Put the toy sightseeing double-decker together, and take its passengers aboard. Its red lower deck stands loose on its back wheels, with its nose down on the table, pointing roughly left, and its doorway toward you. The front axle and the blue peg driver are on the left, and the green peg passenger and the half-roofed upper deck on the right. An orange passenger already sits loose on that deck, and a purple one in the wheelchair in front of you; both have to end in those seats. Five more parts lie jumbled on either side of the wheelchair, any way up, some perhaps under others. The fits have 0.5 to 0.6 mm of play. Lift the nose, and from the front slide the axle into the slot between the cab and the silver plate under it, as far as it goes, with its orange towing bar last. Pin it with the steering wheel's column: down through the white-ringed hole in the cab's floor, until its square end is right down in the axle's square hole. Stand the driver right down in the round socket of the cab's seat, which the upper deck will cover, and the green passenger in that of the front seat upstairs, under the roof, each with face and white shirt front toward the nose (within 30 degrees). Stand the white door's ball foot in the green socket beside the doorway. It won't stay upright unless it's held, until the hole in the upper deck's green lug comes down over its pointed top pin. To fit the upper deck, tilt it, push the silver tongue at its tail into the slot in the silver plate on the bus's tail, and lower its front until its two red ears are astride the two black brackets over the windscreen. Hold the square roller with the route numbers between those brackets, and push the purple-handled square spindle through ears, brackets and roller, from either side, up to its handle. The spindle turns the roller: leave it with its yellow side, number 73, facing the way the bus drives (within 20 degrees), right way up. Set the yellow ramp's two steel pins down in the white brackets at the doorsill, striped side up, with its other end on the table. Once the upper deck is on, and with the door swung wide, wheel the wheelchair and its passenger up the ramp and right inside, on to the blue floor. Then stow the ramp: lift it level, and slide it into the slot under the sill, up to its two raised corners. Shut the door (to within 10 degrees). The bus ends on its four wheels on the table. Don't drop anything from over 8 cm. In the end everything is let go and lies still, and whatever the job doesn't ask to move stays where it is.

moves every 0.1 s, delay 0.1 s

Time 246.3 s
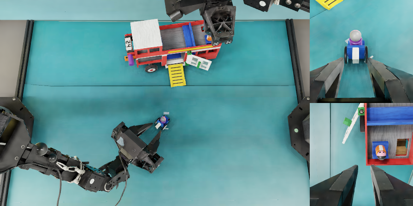C573 R535660343500600499487501599014 L500696290561540568574502432027

L502501501
hold
hold
hold
L500501499499500500473
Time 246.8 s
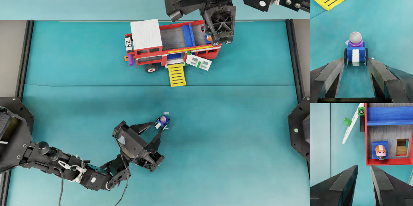C573 R535660343500600499487501599014 L501696291561540568574501432027

L500501499499500500473
L500500501499500499486
L500500500499500499494
L500500500500500500494
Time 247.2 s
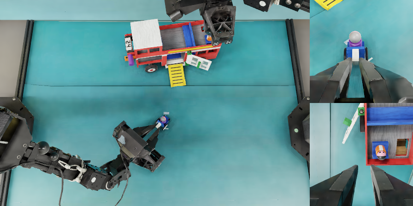C573 R535660343500600499487501599014 L501696291562541567574500432007

L499500500500500501494
hold
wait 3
L502498502500497500494
L504496504501495501494
